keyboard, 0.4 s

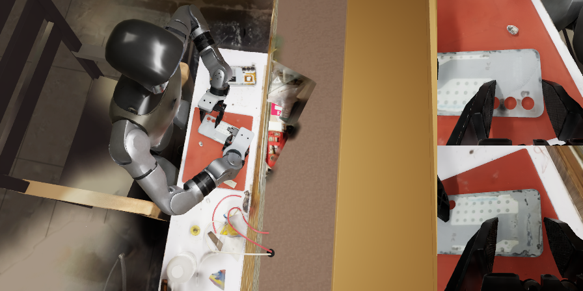R 70 1002 307, 20 71 67, 89 16 -44, 46. L -30 1004 370, -24 71 -66, -90 10 43, 45. Camera 1024, 0 96 28, 100 0 0

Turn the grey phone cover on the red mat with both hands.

R> d2 w8 q4 x1 L> a2 q4 x1
